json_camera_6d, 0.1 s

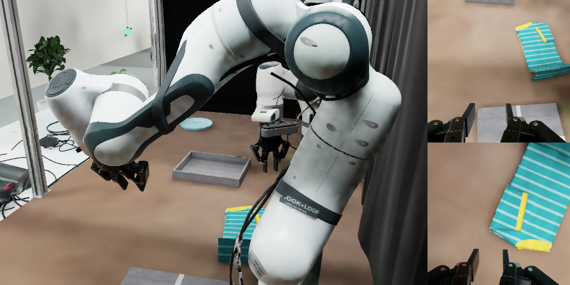R 195 88 1406, 4 97 26, -96 11 -27, 34. L -197 103 998, 22 60 77, 95 3 -30, 43. Camera 758, 0 -93 -36
{"right": {"position": [0.195, 0.088, 1.406], "rotation": [0.287, 0.238, -0.928, -0.957, 0.109, -0.268], "gripper": 0.034}, "left": {"position": [-0.197, 0.103, 0.998], "rotation": [0.207, -0.796, 0.568, 0.953, 0.033, -0.301], "gripper": 0.043}}

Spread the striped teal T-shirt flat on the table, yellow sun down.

{"right": {"position": [0.192, 0.094, 1.406], "rotation": [0.442, 0.234, -0.866, -0.896, 0.158, -0.415], "gripper": 0.033}, "left": {"position": [-0.197, 0.103, 0.998], "rotation": [0.208, -0.796, 0.568, 0.953, 0.033, -0.302], "gripper": 0.043}}
